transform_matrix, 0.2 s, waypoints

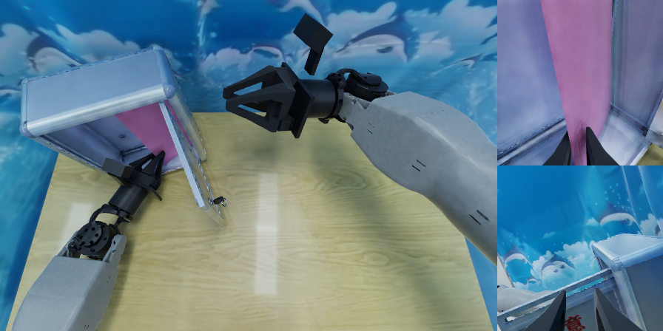R 607 17 285, -17 95 26, 90 26 -35, 23. L 624 211 52, 91 -38 -14, -38 -92 1, 12. Camera 414 -7 548, 34 1 -94, 0 -100 -2
right matrix: 0.402 0.899 -0.173 0.607 -0.171 0.259 0.951 0.017 0.900 -0.353 0.258 0.285; gripper: 0.023
left matrix: 0.135 -0.383 0.914 0.624 -0.043 -0.924 -0.381 0.211 0.990 0.012 -0.142 0.052; gripper: 0.012

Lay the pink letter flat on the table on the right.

right matrix: 0.411 0.895 -0.176 0.606 -0.166 0.263 0.951 0.017 0.896 -0.362 0.256 0.285; gripper: 0.024
left matrix: 0.135 -0.384 0.913 0.621 -0.045 -0.923 -0.381 0.205 0.990 0.010 -0.142 0.057; gripper: 0.009
